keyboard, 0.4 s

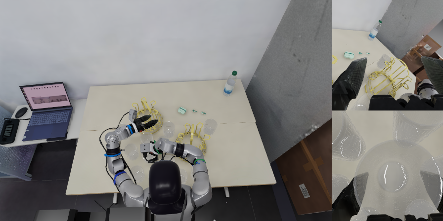R -133 1056 385, -53 85 -6, -12 0 99, 77. L -92 825 496, 85 7 52, 46 -58 -67, 81. Camera 1128, -2 83 55, 100 3 0

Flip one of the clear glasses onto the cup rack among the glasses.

R> d17 r41 i3 q1 j6 x19 L> d9 f6 s3 k3 e5 l5
